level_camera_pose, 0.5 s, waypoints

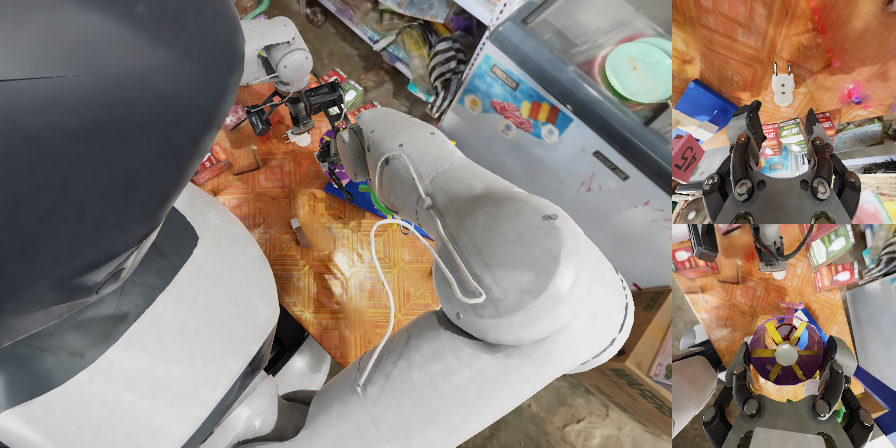R 11 682 362, -22 86 45, 91 1 41, 97. L -93 826 518, 0 100 0, -46 0 89, 54. Camera 925, 1 96 28, 100 -1 0
R503671341478586545591501541097 L477706380500600500454500589054

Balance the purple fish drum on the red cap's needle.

R503675341478587545591501541092 L477706380500600500454500589053
